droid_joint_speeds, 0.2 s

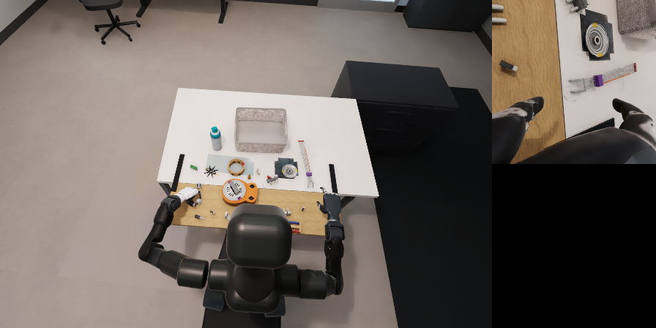R joints -7 -31 -16 -31 -54 6 34, 427 -322 175, 61 33 -72, 77 -6 63, 66, tips -17 81 170, -16 165 177, -33 104 137, -39 104 115, -53 104 115. L joints -20 50 -17 7 23 -5 -37, 408 319 13, -27 -57 -77, 94 -34 -7, 29, tips 42 108 148, 42 163 146, 50 116 106, 63 116 91, 86 113 82. Camera -88 29 1286, 52 3 -86, 8 -100 2

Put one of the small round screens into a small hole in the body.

[0.00, 0.00, 0.00, 0.00, 0.00, 0.00, 0.00, 0.00, 0.000, 0.000, 0.000, 0.000, 0.000, 0.000, 0.000, 0.000, 0.000, 0.000, 0.000, 0.000, 0.000, 0.000, 0.000, -0.04, 0.06, 0.05, -0.17, -0.05, 0.13, -0.12, 0.70, 0.000, 0.005, -0.002, 0.000, 0.000, 0.000, 0.000, 0.000, 0.000, 0.000, 0.000, 0.000, 0.000, 0.000, 0.000]
